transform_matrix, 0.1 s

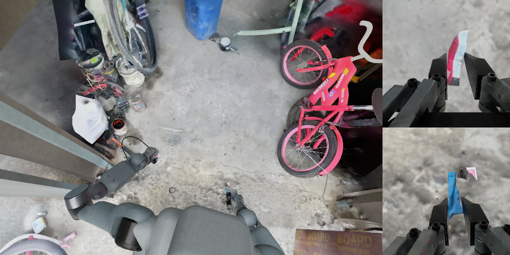R 258 -154 69, 42 26 -87, 48 -88 -3, 17. L 362 387 61, 36 -8 -93, -37 -93 -6, 19. Camera 101 54 1454, 36 10 -93, 27 -96 0
right matrix: 0.767 0.482 0.424 0.258 0.405 -0.876 0.262 -0.154 0.498 -0.029 -0.867 0.069; gripper: 0.017
left matrix: 0.859 -0.367 0.356 0.362 -0.362 -0.928 -0.084 0.387 0.361 -0.057 -0.931 0.061; gripper: 0.019

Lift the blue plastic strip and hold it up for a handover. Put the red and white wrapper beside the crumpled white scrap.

right matrix: 0.725 0.562 0.398 0.262 0.474 -0.827 0.302 -0.140 0.499 -0.030 -0.866 0.071; gripper: 0.000
left matrix: 0.832 -0.438 0.340 0.348 -0.427 -0.898 -0.111 0.355 0.354 -0.052 -0.934 0.050; gripper: 0.000
